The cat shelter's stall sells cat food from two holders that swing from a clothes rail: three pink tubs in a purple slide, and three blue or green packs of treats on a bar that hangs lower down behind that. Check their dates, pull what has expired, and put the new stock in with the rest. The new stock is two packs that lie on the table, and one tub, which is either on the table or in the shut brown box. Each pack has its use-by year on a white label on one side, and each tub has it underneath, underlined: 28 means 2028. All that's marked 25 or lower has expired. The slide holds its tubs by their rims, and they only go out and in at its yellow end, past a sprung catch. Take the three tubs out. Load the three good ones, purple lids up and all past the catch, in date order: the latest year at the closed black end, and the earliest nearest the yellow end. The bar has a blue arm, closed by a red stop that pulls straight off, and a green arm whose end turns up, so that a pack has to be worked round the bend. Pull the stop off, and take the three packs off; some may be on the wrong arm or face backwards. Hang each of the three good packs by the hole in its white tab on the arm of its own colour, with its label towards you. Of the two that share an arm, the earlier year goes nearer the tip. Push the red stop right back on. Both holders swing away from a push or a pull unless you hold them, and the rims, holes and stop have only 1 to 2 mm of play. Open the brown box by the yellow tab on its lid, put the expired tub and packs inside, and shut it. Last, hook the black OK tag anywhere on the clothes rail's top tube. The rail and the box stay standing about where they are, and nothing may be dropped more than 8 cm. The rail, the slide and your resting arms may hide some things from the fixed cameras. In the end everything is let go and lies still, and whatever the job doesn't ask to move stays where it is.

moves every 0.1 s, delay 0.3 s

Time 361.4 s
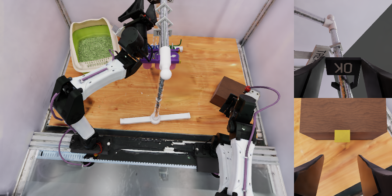C563 R601700339540557572587501451060 L493607406489470595444423469068

hold
hold
L500501500500500501521
L500501500500500501521
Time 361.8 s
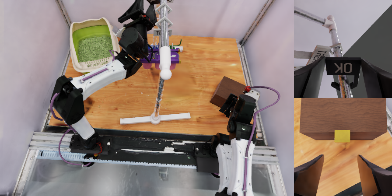C563 R601700339540557572587501451060 L492607406489470595443424469068

L500501500500500501518
L500499500
hold
hold
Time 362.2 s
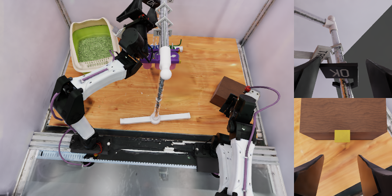C563 R601700339540557572587501451060 L493608406489471595444423470087

hold
L498499499
L496500498501501499500
L490504496
L485506494502501499500
L478510487503503498500
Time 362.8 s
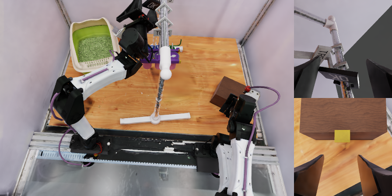C563 R601700339540557572587501451060 L493608406489471595444423470087

L471508480504504497500
L455512476504505497500
L445513475504505497500
L440510481504502497500
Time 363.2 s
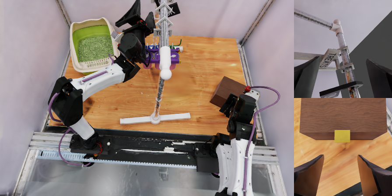C563 R601700339540557572587501451060 L489616405489473596446421472087

L444505486503500497500
L469499492503502498500
L489498496502503499500
L502499499501505500500
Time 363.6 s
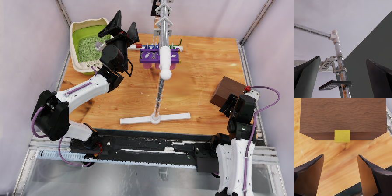C563 R601700339540557572587501451060 L469622399487472595445422470087

L505501500500504500500
L504501500500503500500
L503501500
L502502500
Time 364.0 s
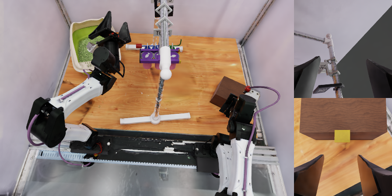C563 R601700339540557572587501451060 L465621398487470595444423468087

L501502500
hold
hold
hold
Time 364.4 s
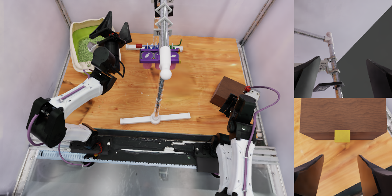C563 R601700339540557572587501451060 L466621398489470595444423469087

hold
hold
hold
hold
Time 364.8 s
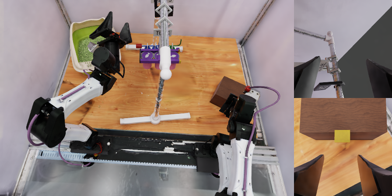C563 R601700339540557572587501451060 L466621398489470595443423470087

hold
hold
hold
hold
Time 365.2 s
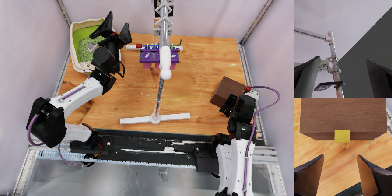C563 R601700339540557572587501451060 L466622398489471595444423470087

hold
hold
hold
hold
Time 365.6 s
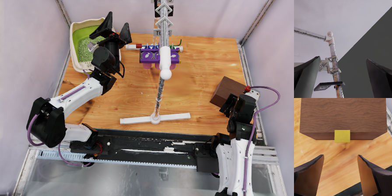C563 R601700339540557572587501451060 L466622398489471595444423470087

done
